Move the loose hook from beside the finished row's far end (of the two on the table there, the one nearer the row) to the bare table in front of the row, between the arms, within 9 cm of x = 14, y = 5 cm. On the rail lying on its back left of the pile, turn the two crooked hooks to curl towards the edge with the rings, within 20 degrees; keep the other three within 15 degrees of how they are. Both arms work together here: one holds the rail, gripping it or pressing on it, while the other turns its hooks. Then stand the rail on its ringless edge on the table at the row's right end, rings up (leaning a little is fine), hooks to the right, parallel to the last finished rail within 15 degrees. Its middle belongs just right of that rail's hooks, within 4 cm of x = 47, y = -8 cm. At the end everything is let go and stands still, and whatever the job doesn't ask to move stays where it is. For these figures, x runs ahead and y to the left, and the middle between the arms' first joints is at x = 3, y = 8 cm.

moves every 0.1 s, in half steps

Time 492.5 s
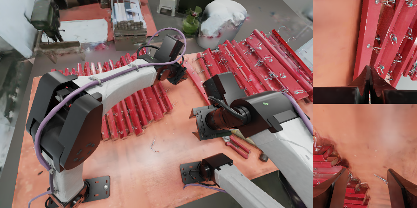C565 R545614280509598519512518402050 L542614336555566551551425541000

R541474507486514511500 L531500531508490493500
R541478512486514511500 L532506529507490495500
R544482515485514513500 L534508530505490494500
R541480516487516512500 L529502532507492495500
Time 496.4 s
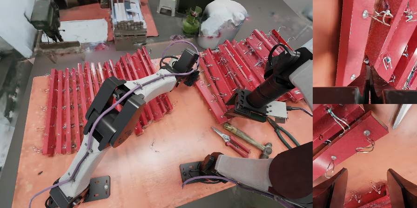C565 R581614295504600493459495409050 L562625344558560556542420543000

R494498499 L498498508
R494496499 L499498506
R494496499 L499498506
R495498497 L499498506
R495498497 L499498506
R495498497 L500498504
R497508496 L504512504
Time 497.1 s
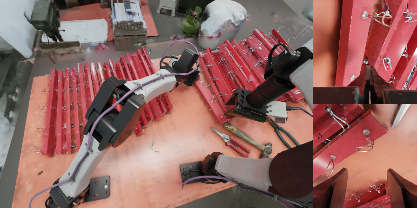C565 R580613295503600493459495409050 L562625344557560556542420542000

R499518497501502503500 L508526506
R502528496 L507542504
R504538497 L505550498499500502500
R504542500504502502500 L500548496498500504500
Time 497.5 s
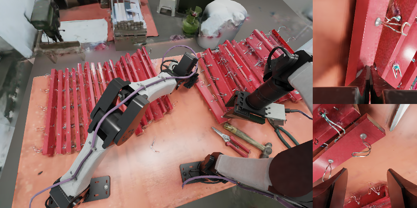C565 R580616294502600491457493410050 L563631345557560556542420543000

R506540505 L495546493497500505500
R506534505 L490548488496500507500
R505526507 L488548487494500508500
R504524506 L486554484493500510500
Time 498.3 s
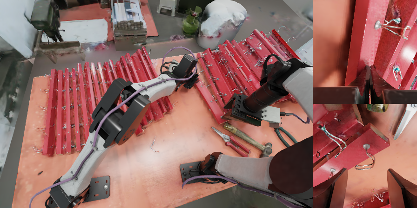C565 R582620294502600492456494411050 L563632345559557557540418541000

R502524501 L479582476487500516500
R501522503 L477582475485500517500
R501520503 L477582475485500517500
R499518502 L477582475485500517500
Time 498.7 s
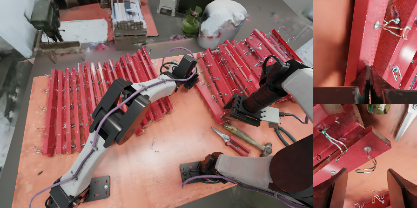C565 R582621294502600493455494411050 L564632346559557558540418540000

R499516502 L477582475485500517500
R498516499 L475582474485500517500
R498514499 L475582474484502519500
R498516499 L475582474484502519500
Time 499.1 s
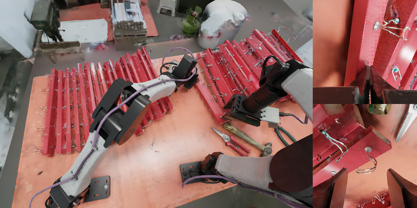C565 R582621294502600493455494411050 L564632346559556558539417540000

R498514499 L476582472484502519500
R498514499 L476582472484502519500
R498514499 L475582474484502519500
R498514499 L475582474484502519500
R498514499 L476582472484502519500
R499512502 L475582474484502519500
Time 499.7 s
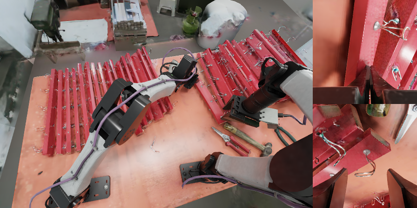C565 R582622294502600492455494411050 L564632346559556558539417540000

R501506503 L475582474484502519500
R501502503 L476582472484502519500
L475582474484502519500
L475582474484502519500
L476582472484502519500
L475582474484502519500
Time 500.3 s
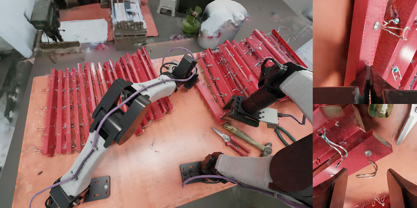C565 R582623294502600493456495410050 L564632346559556558539417540000

L475582474484502519500
L476582472484502519500
L475582474484502519500
L475582474484502519500
L475582474484502519500
L475582474484502519500
L475582474484502519500
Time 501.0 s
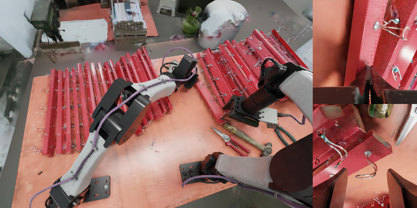C565 R582623294502600493457495410050 L564632346559556558539417540000

R500502500500502500460 L475580474484502519500
R500500500500502500460 L477578475484502519500
R500500500500502500476 L477578475484502519500
R500500500500502500487 L477578475484502519500
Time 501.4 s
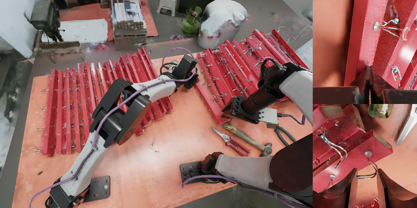C565 R582623294502600493457495410024 L564632346559556558539417540000

R500500500500502500487 L477578475484502519500
R500500500500502500487 L477578475484500519500
R500500500499478502490 L477578475484502519500
R500500500498454504490 L477578475484502519500
R500500500497416505490 L477578475484502519500
R500500500496390507490 L477578475484502519500
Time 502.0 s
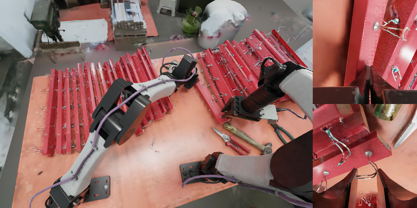C565 R582623294501600494471494404024 L564632346559556558539417540000

R500498500498372508490 L477578475484502519500
R503498499497362505490 L477576475484500519500
R503498499497356505490 L477576475484500519500
R504498500499354506490 L477576475484500519500
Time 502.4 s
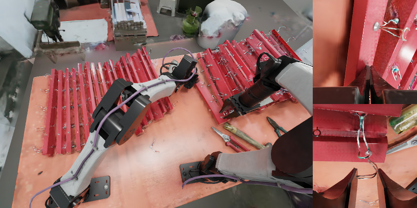C565 R581623294501600493540494409024 L564632346559556558539417540000

R506498501498354508490 L475578474484500519500
R506498501498354508490 L474578476484500519500
R507498504498354508490 L473578478484500519500
R509498504498354508490 L473578478484500519500
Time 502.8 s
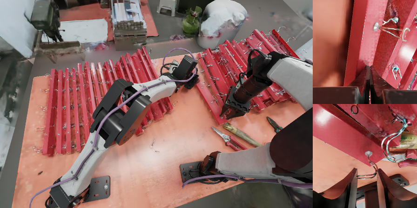C565 R581623293501600493590496456024 L564632345560555558539417539000

R508498506498354508490 L472576479484500519500
R507498508498354508490 L472576479484500519500
R507500508499378506490 L470576479484500519500
R507500508500402504490 L471578477484500519500
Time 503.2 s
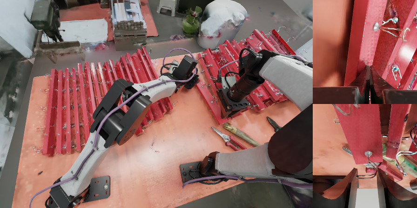C565 R582623293501600491598501519024 L564632345560555558538416539000

R507500508504438502490 L471576477484500519500
R504500509504462500490 L471576477483500521500
R504500509505478498527 L470578479483500521500
R504500509505486498527 L470576479483500521500
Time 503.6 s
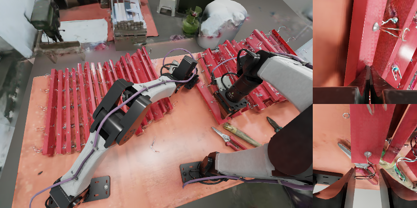C565 R582624293500600491593503537039 L565632345560555558538416539000

R503498508504492496520 L471576477483500521500
R503494508504494496500 L470576479483500521500
R502494505504496497500 L470576479483500521500
R500494504 L471576477483500521500
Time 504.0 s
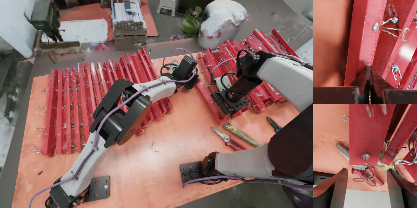C565 R582624293500600492592503538050 L565632345560555558538416539000

R499474506504512497500 L471576477483500521500
R499456506503528495500 L470576479483500521500
R497446514504542493500 L471576477483500521500
R494442517503552495500 L471576477483500521500
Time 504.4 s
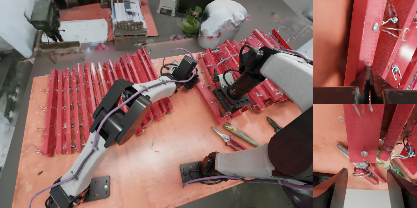C565 R583620296501600495596500529050 L565632345560555558538416539000

R489456517500556496500 L470576479483500521500
R483474516495558497500 L470576479483500521500
R481484520492560498500 L470576479483500521500
R481488524495562497500 L471576477483500521500
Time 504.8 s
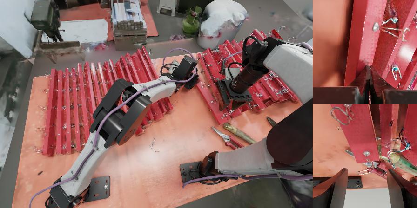C565 R582618300501600495600499503050 L565632345560555558538416539000

R481486529497562496500 L471576477483500521500
R480484530497560496500 L471576477483500521500
R479486532497560496500 L471576477483500521500
R477486533497560496500 L470578479483500521500
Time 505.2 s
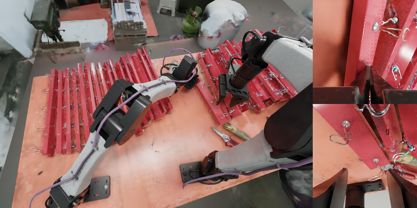C565 R580618304501600495598498479050 L565632345560555558538416539000

R476488530497560496500 L470576479483500521500
R477488533497560496500 L471576477483500521500
R477488533497560496500 L471576477483500521500
R477488533497560496500 L471576477483500521500
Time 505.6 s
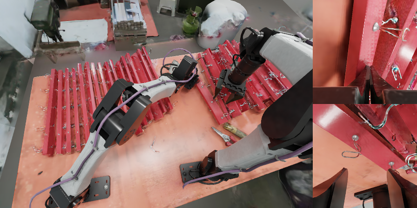C565 R578618310502600495587496451050 L565632345560555558538416539000

R479494528497556496500 L471576477483500521500
R479500523496554498500 L471576477483500521500
R484508514496548498500 L470576479483500521500
R487512512497542496500 L470576479483500521500
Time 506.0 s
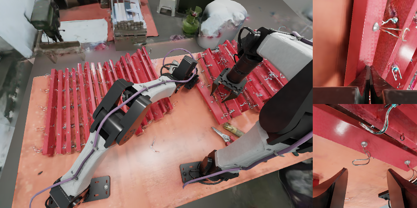C565 R576620313501600494575495434050 L565632345560555558538416539000

R491514509499534497500 L470576479483500521500
R495518506499528497500 L470576479483500521500
R496522504499524497500 L471576477483500521500
R497522505501522498500 L471576477483500521500
